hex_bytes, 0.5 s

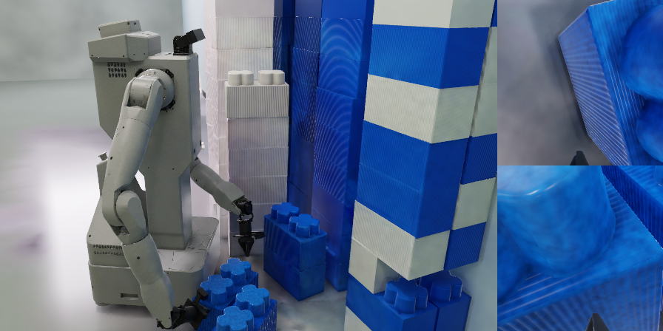R -160 1123 1407, 59 43 68, 67 22 -71, 0. L -7 1068 1739, 7 92 -40, -71 -23 -67, 0. Camera 1268, 0 34 94, 100 0 0

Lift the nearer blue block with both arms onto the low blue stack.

7307F19B67717E6806FFF6CE6AD8708A69EB628FFF
